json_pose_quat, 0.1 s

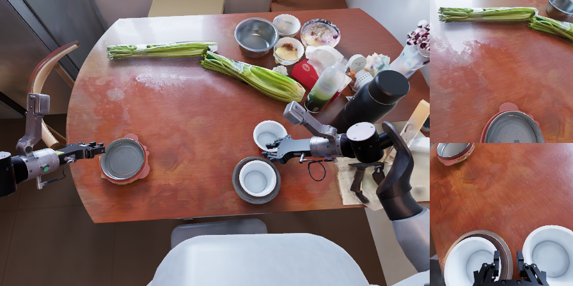R 360 -159 112, 25 69 -68, 83 -51 -21, 25. L 409 346 136, 51 -40 -76, -33 -91 25, 21. Camera 117 26 822, 37 -3 -93, -9 -100 0
{"right": {"position": [0.360, -0.159, 0.112], "rotation": [0.276, -0.819, -0.410, -0.292], "gripper": 0.025}, "left": {"position": [0.409, 0.346, 0.136], "rotation": [0.175, 0.930, -0.124, 0.298], "gripper": 0.021}}

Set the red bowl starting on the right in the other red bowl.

{"right": {"position": [0.413, -0.191, 0.101], "rotation": [0.250, -0.847, -0.347, -0.315], "gripper": 0.026}, "left": {"rotation": [0.175, 0.930, -0.123, 0.297], "gripper": 0.022}}
